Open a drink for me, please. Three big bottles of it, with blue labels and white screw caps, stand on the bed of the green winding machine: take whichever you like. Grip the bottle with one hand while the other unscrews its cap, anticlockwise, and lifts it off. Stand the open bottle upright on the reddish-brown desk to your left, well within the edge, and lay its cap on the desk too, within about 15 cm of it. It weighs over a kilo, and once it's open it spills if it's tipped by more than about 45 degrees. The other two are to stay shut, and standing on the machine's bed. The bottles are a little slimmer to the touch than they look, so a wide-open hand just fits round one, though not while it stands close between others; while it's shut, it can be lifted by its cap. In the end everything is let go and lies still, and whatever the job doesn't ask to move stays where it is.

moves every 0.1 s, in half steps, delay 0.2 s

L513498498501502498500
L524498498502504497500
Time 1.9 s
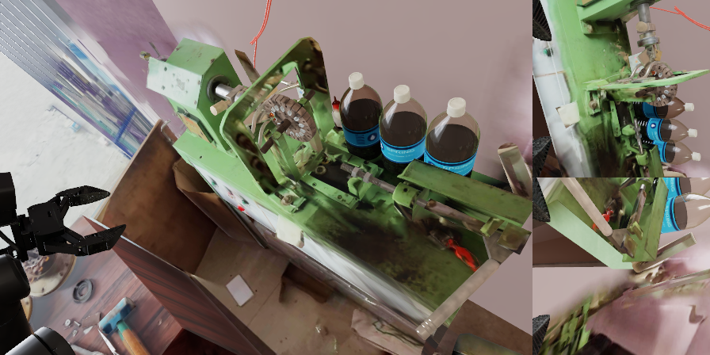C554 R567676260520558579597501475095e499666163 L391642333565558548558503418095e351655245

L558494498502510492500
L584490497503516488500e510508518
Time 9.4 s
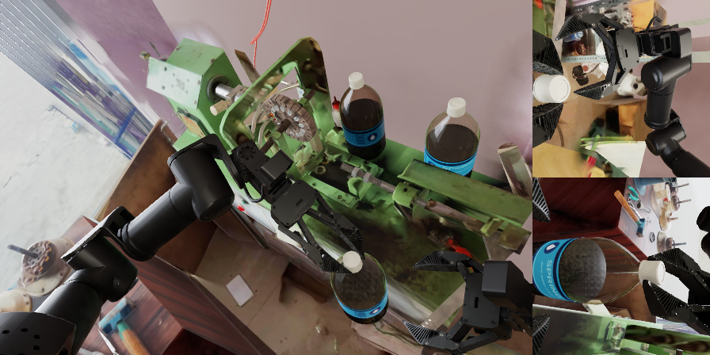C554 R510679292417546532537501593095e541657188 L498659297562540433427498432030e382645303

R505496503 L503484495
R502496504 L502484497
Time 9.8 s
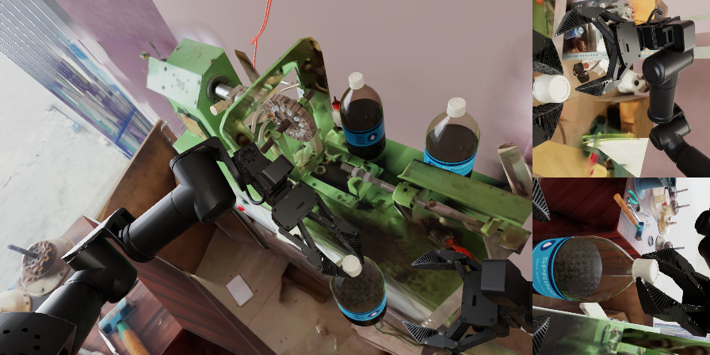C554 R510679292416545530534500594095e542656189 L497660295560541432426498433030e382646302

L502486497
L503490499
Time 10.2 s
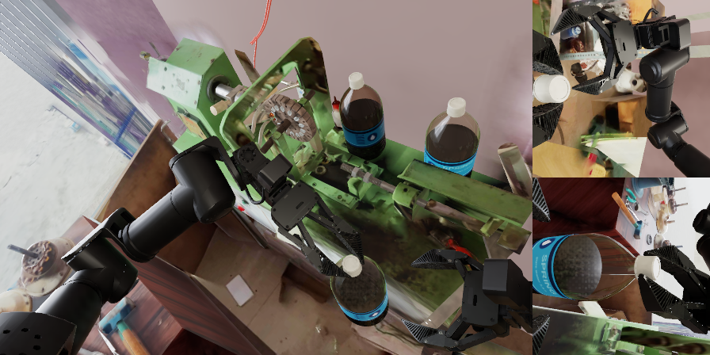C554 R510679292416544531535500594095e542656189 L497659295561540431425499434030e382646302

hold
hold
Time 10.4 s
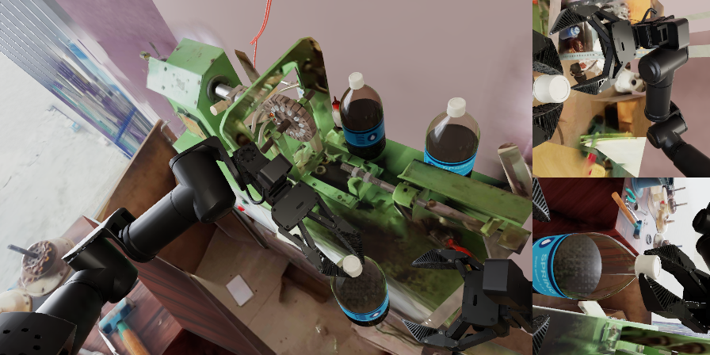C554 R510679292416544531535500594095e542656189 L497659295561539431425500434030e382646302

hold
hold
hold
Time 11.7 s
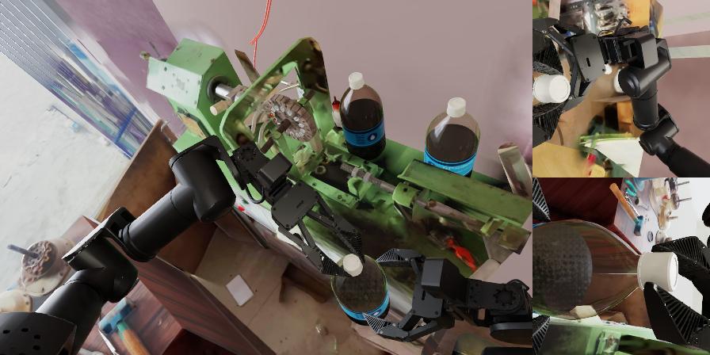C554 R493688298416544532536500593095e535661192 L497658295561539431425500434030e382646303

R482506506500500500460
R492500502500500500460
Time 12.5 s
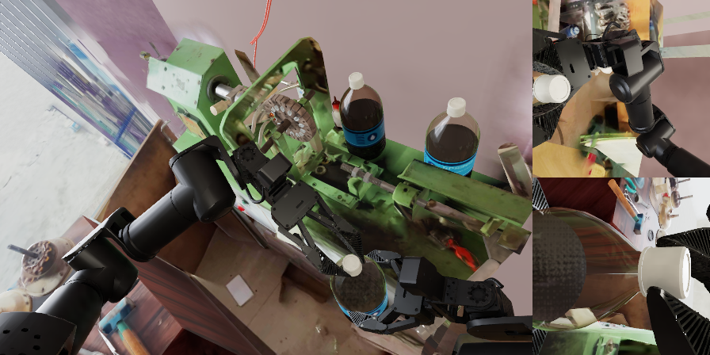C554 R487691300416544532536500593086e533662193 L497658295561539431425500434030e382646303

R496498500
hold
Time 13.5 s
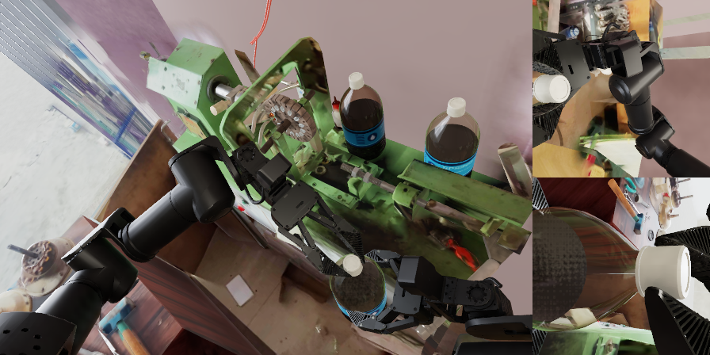C554 R487691301417544533537500593086e532663193 L498658295562539432426500433029e381646302

R502494504500532500490 L499504502499466502490
R502490504500534500490 L497506501499462502490
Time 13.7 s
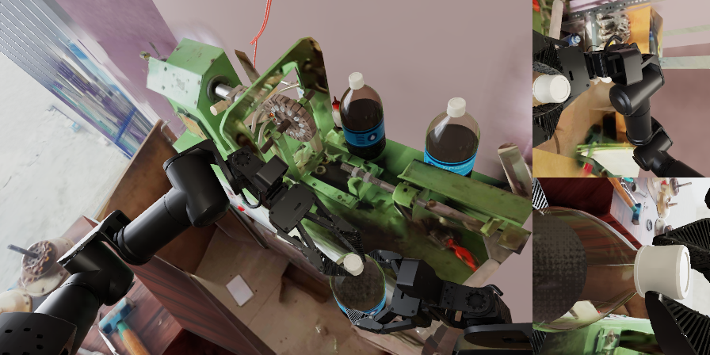C554 R487691302420544540544500590086e531663190 L498658295567539437432500427029e378646301

R502490504501538503490 L495506501499460502490
R501488505501540503490 L495508501501458503490
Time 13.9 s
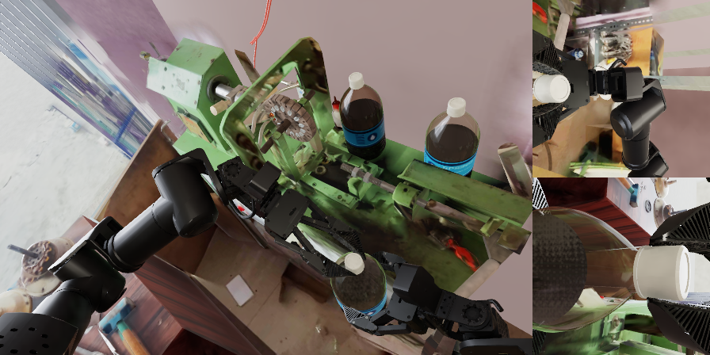C554 R488690303425545549555500583086e528665185 L499657296575539446442500419029e374647298

R501490503501542503490 L493510503501458503490e473534441
R502488504502540501490 L493510503499458502490e484540434
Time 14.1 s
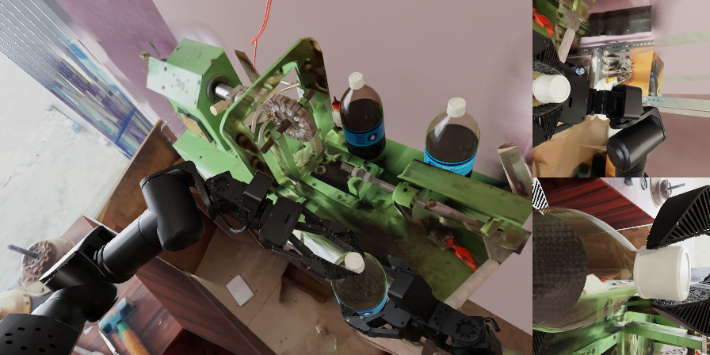C554 R489690304431545557564500577086e525666182 L499657296581538455451500413029e370648295

R503488502503536502490 L496508502499460502490
R502488504503534502490 L493506503499464502490
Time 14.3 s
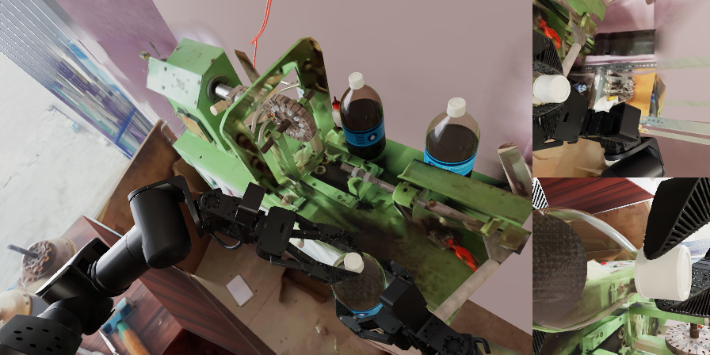C554 R490690304441545567575500566086e519667177 L499657297586539468465500406029e367651290

R500484504503526502490 L493504503498470503490
R496476507506520501490e484498483 L493504503499476506490
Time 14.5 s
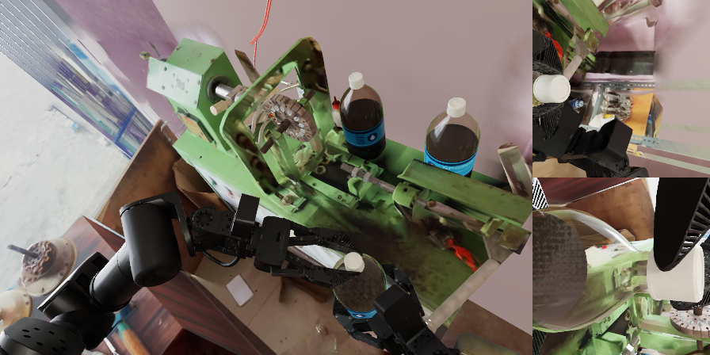C554 R491691304453546575585501552086e511668173 L500655297591538484482501402029e367655283

R499478506507512500490e507496488 L495492504500486504490
R498480503 L496484502499494502490
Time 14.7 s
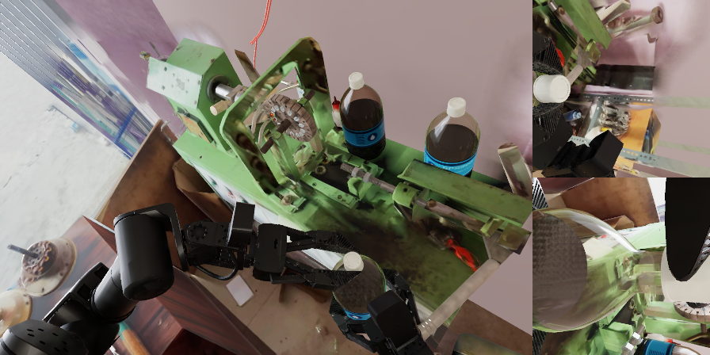C554 R491691305460546579590502544086e507668171 L499654297592538493492500400029e369658279

R500482504 L497478505
R505478508 L496480502
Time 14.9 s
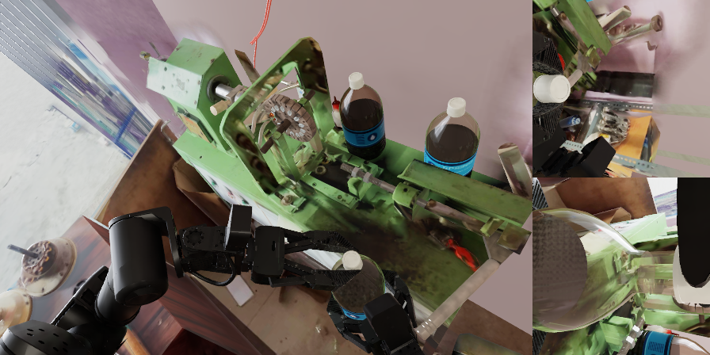C554 R491691304463546581591502541086e507668169 L499652297592538496496500400029e372660278

R506478509 L498486503
R506478509e525496501 L498494503e505490522
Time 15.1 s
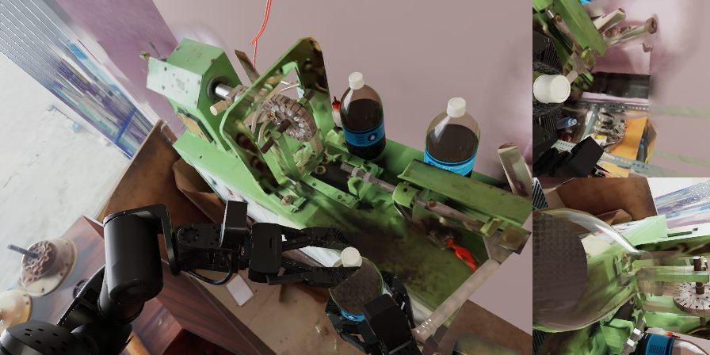C554 R490691304462546581591502542086e507668169 L499648297593538497496500400029e375661279

R506482506e523496500 L496506502e494488517
R505490503 L494516510500498507490
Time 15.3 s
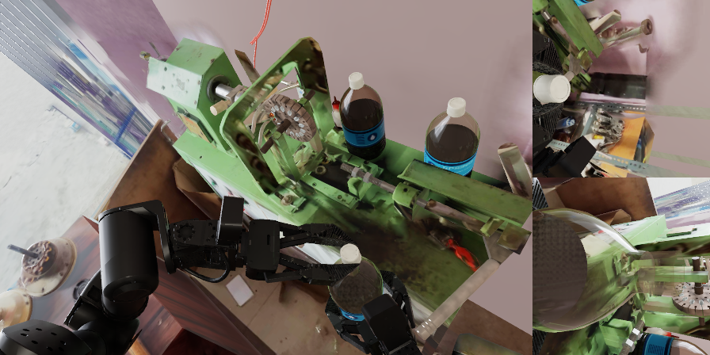C554 R490690305462545581591502541086e508668169 L499645297593537497496500400029e377661281

R499496502 L495520504499498506490
R501496503 L496518502
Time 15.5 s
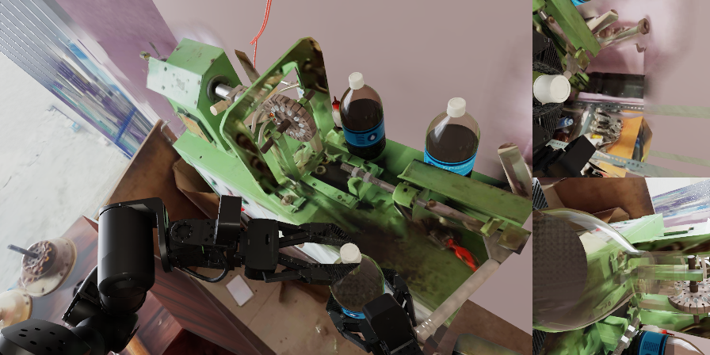C554 R491689305463544582591500542086e510667169 L499645297593537497496500400029e377660283

L496518502
L496518502
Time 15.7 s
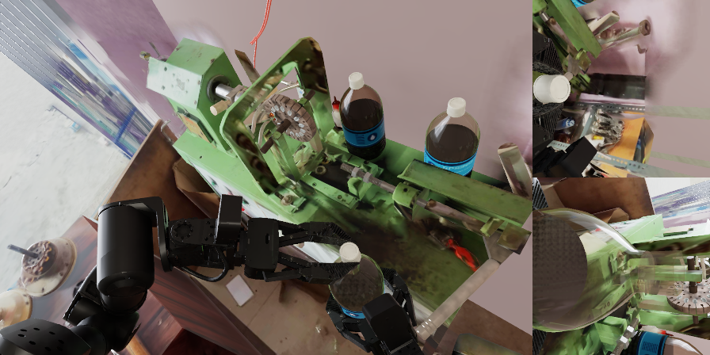C554 R491689305463544582591500542086e510667169 L499645297593538497497501400029e377660283

L497516501
L498512499
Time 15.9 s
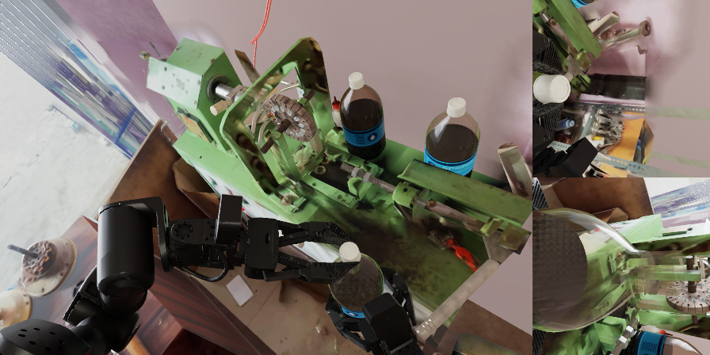C554 R491689305463544582591500542086e510667169 L499645298593538498497501400029e377660283

L498508499
L500504500
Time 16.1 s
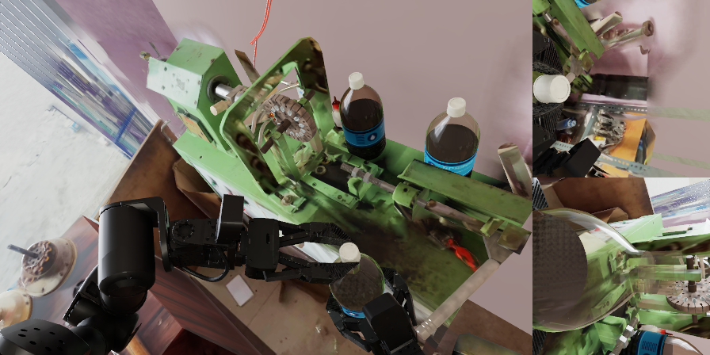C554 R491689305463544582591500541086e510667169 L499646298592539498497500400029e377660283

hold
hold
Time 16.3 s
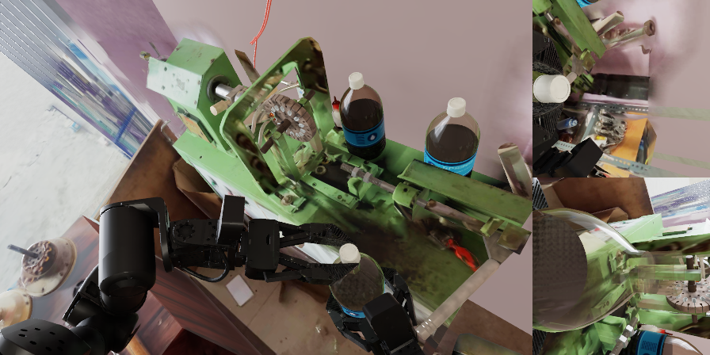C554 R491689305463544582591500541086e510667169 L499647298592539497497500400029e377660282

hold
hold
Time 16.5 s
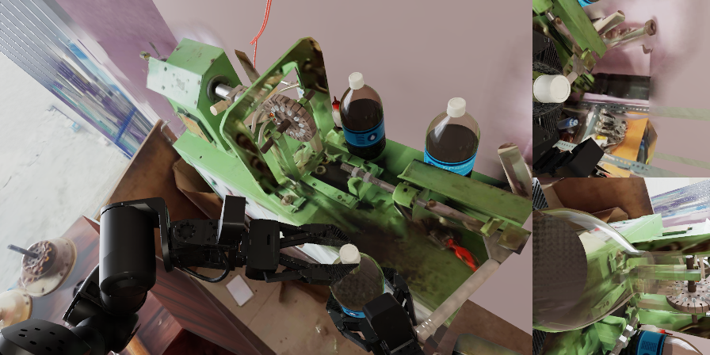C554 R491689305463544582591500541086e510667169 L499647297592539497497500400029e377660282

L489498507
L477498514
L445498532
L422500544e399458478
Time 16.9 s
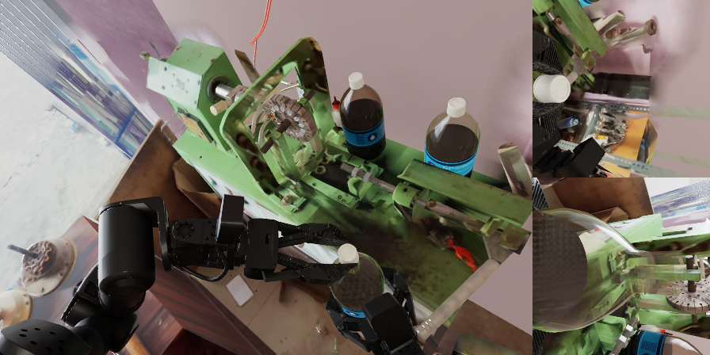C554 R491689305463544582591500541086e510667169 L497647298592539497497500400029e375659282

L394516559501488503490e377452441
Re517496499 L378534566500482504490
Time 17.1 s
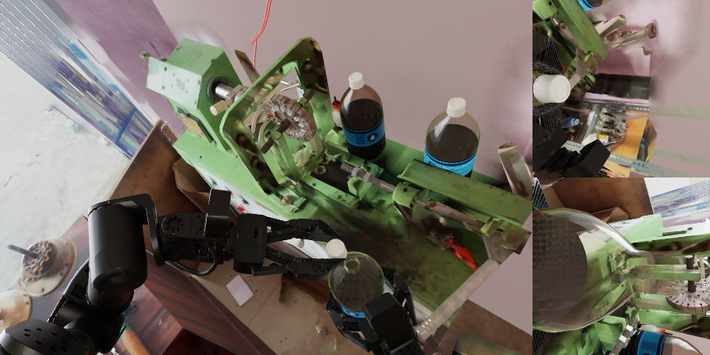C554 R491689305463544582591500541086e510667169 L492646301592538496496500400029e368657281

Re520496498 L371552557498478503490
L370564552497474505490
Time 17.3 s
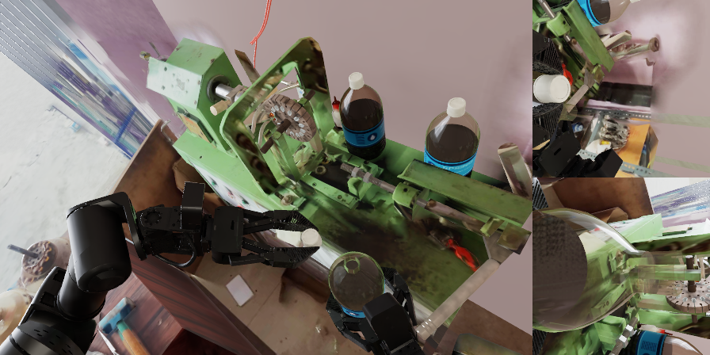C554 R491689305463544582591500541086e511667169 L481647307592539500500500400029e356652274

R496502500 L370574545494472506490
R489504498499496502490 L371572546495470504490
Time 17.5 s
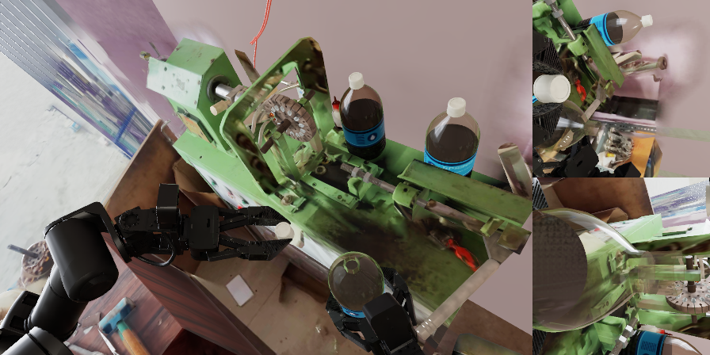C554 R491689305463544582591500542086e512667169 L472650312592539505505501400029e349650265

R478506498499490502490 L371572546495470504490
R472510499500486500490 L371570546495472504490
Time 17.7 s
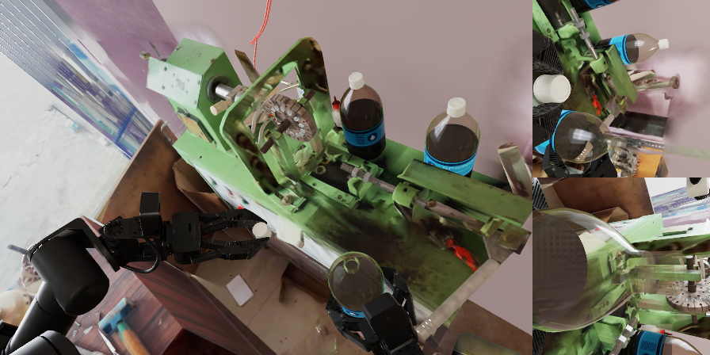C554 R491689305462544582591500542086e513667169 L456658318590540516517501401029e343647248

R462516500500480500490 L373566547497472505490
R453520500498474499490 L372566548498470503490e520498428
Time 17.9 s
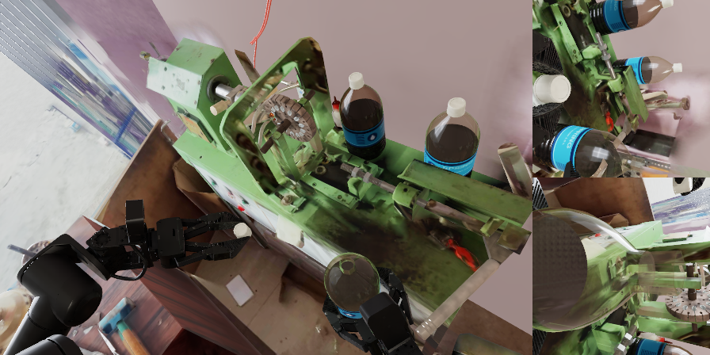C554 R488689305459544580589500546086e513667170 L444664323588541524526500403029e342645237

R444524499498470499490 L371564546498470503490e525506440
R443522501500468500490 L371562546496468502490
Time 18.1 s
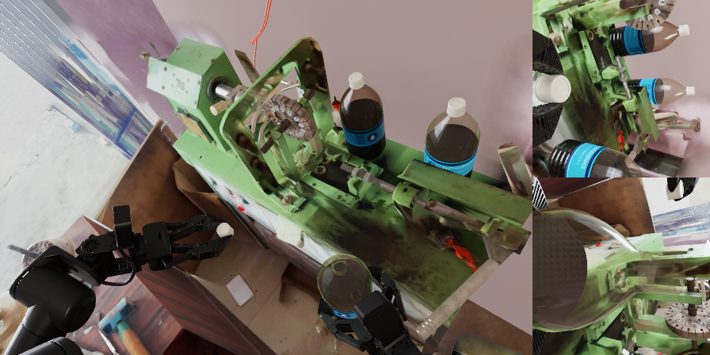C554 R485690305454544578586500551086e515667171 L435669327586542530533500406029e342643230

R442524500500468500490 L372558541497468501490
R445524502500468500490 L368560539499468502490
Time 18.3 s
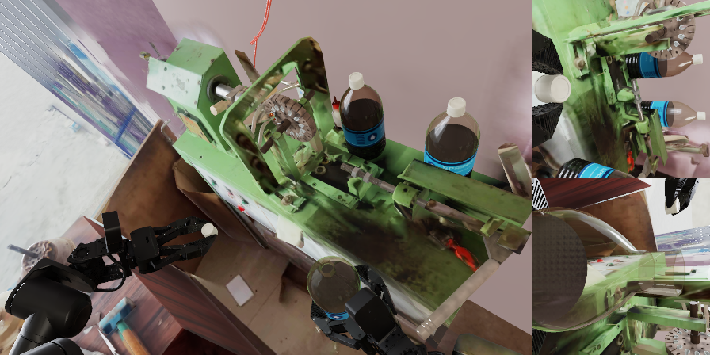C554 R477692305444544570578500562086e519667175 L419677332581544540545500411029e346644223

R445524502500468500490 L366560535498466503490
R446524504498470499490 L365558533496464502490
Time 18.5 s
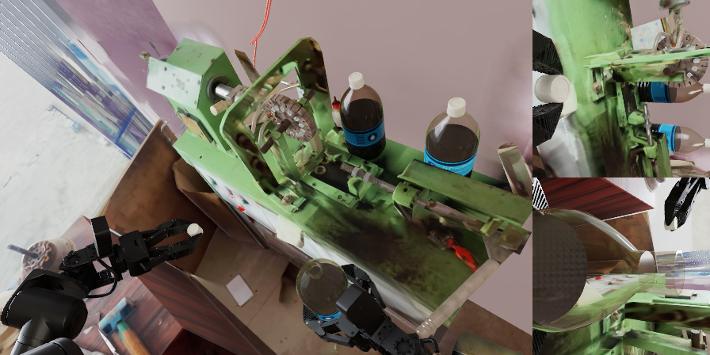C554 R472694304438544565572500569086e520667178 L410681336577544546552499415029e347644221

R441522504500468500490 L366554531497462501490
R441518504502468501490 L366554528499462502490e507502493
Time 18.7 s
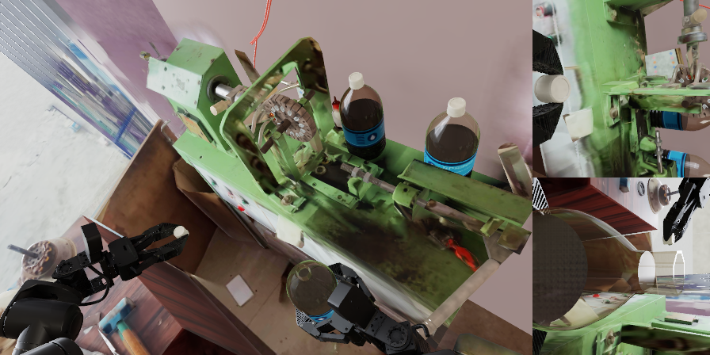C554 R465697304429544555561500579086e523667184 L393689340569546556564499423029e349645218

R447520505500472500490 L364552523499460502490e506502494
R452520506497474501490 L363554517496458502490
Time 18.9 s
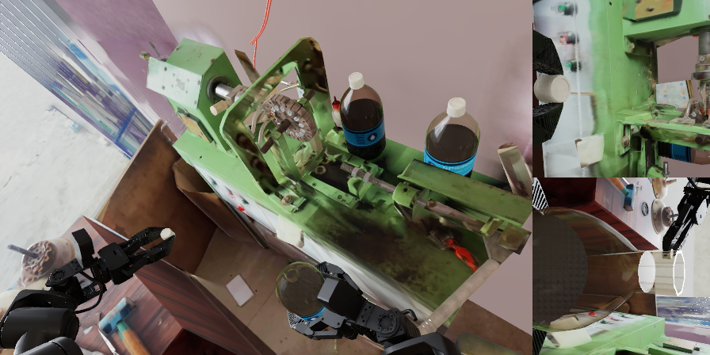C554 R458699303423544545551500586086e524667189 L380695343561546565574499432029e351646217

R461514507499480502490 L362552514497456501490
R470510507499486502490 L365548514497456501490
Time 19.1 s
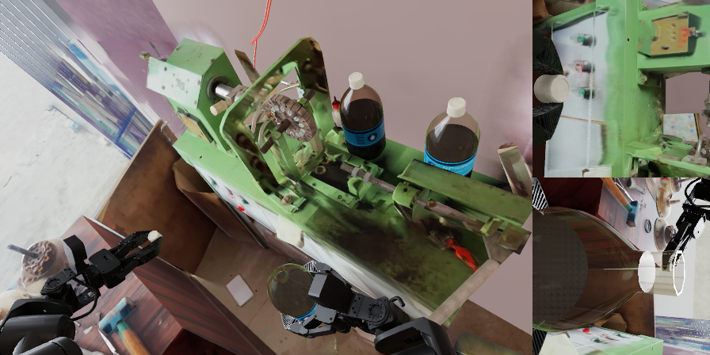C554 R452701303418544537541500591086e523666195 L366701345550548572582499443029e351647217

R482508506499492502490 L363548510497452501490e509512508
R488504504499494502490e515490521 L362546507497452501490e506512513
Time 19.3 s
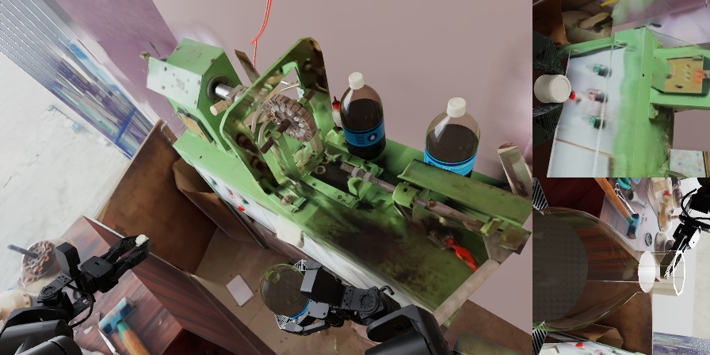C554 R448702303416544531534500594086e523666200 L353706346538549578590499457029e353648217

R498502503e519490514 L362548503497454501490
R507502504 L364544508497452501490
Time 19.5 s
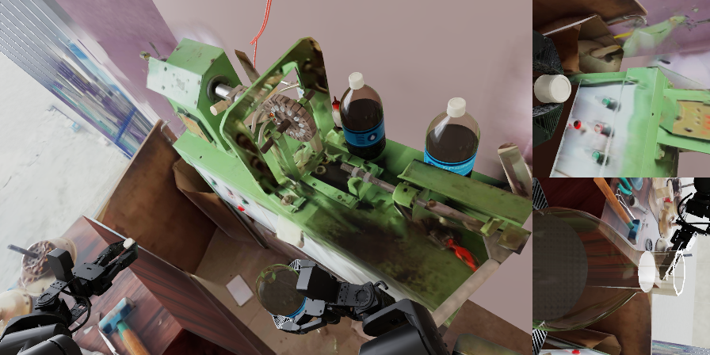C554 R446703303415544527531500595086e523666202 L339711347524550583596499473029e354650218

R510506504 L364544508497452501490
R505504503 L365542509498454499490
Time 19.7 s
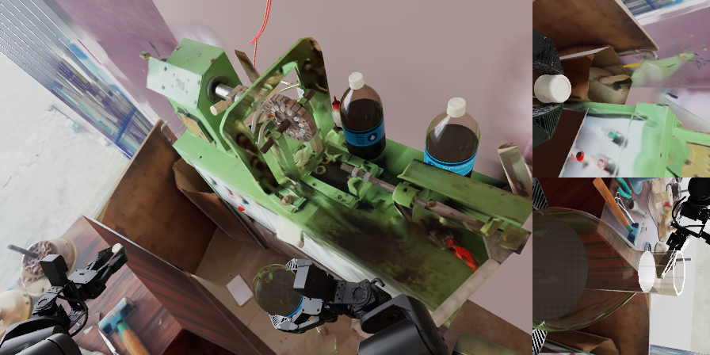C554 R445702303414544526529500596086e524665204 L324717347509551585599499490029e355652220

R505504503 L383552508498460499490
R507504504e517492503 L403560506500466500490
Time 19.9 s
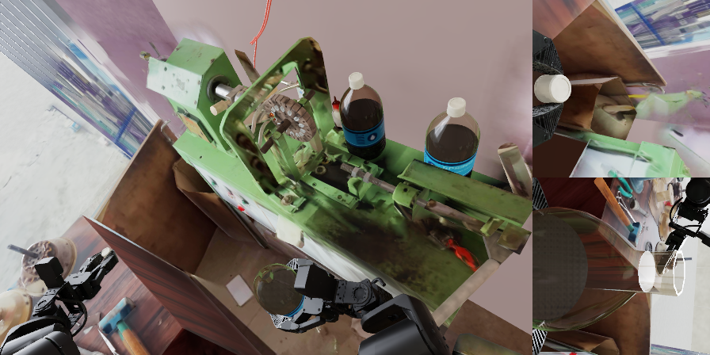C554 R445703303414544526529499596086e524665204 L311722348495553585600500506029e356655225

R506502501e520492503 L439566505500478500490
R504502500 L465570504501486498490
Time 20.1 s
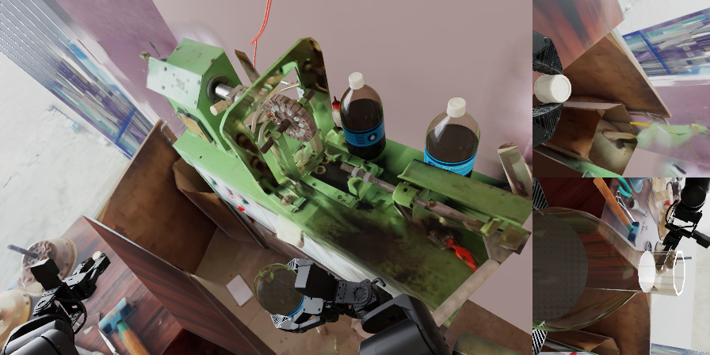C554 R445703303414544526529500596086e524665204 L301726348486553583599500517029e357657229

L488564504
L500560504
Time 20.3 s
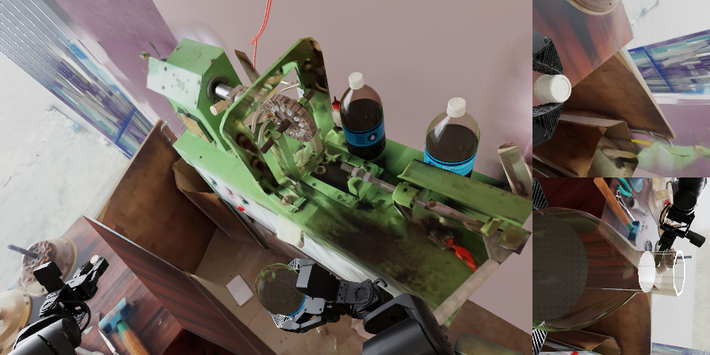C554 R446703304414544527530500595086e526664204 L293734348477553582596500526029e358659237

L502546504
L502536504
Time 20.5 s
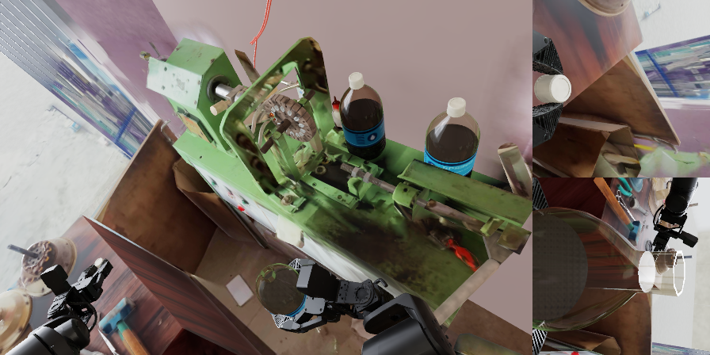C554 R446703304414544527530500595086e526664204 L292739348476553581596500528029e358660241

L501518503
Re511494502 L501506503
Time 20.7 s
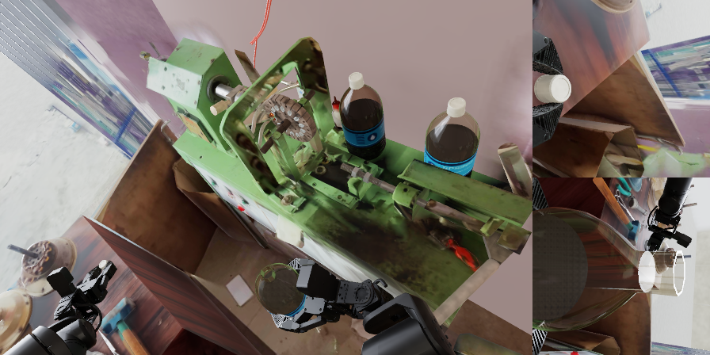C554 R446703304414544527530501595086e526664204 L292745348476553581596500528029e359661246

Re511494502 L500498504
hold
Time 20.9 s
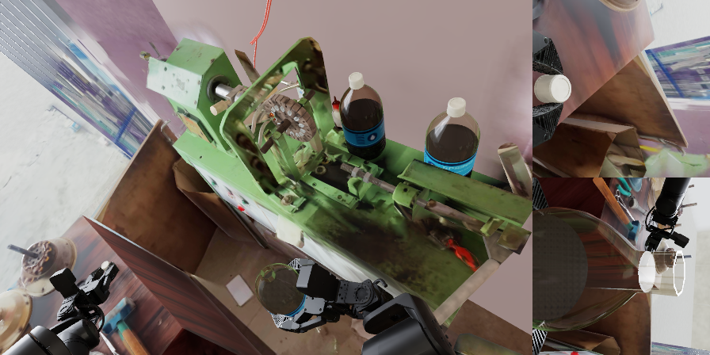C554 R446703304414544527530501595086e527664204 L292747348476553581596499528029e359661248

L501498503
hold
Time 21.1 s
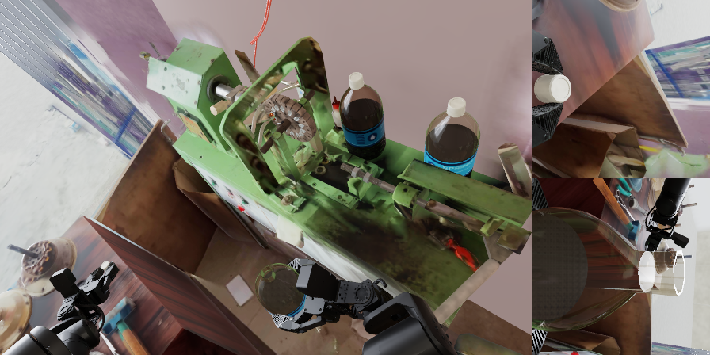C554 R446703304414544527530501595086e528663204 L292747348476553581596499528029e359661248

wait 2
L500502500
L500506500
L500504500
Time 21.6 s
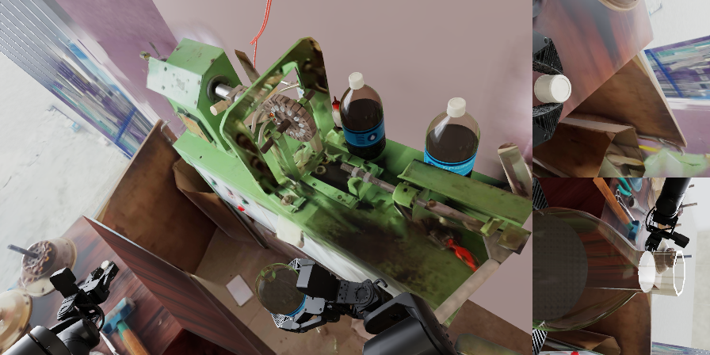C554 R446703304414544527530501595086e528663205 L292747349476553581596499528029e359661249

hold
hold
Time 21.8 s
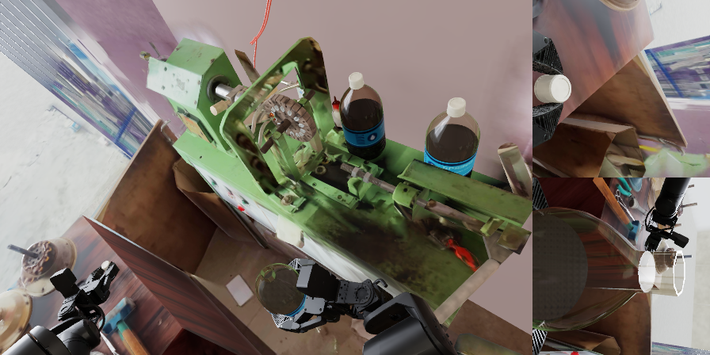C554 R446703304414544527530501595086e528663205 L292747349476553581596500528029e359661249

hold
L500504500
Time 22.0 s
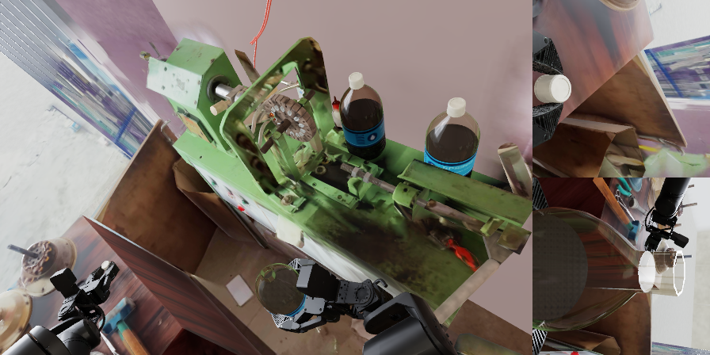C554 R446703304414544527530501595086e528663205 L292747349476553581596500528029e359661249

L500508500
L500506500
L501506498
